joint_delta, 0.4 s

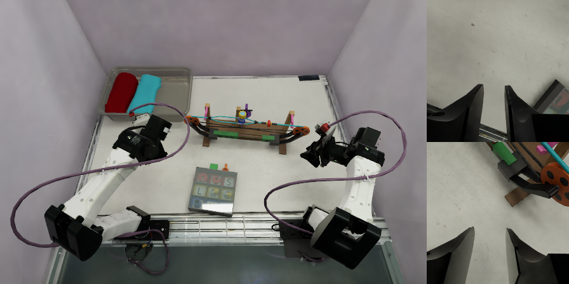R joints -31 60 49 -56 -58 -62, 236 -296 175, 61 61 -50, 71 -71 -1, 34. L joints -28 65 63 -65 -27 -47, 225 247 177, 52 24 -82, 41 -91 0, 23. Camera -172 23 944, 51 2 -86, 0 -100 -2

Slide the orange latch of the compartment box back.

done
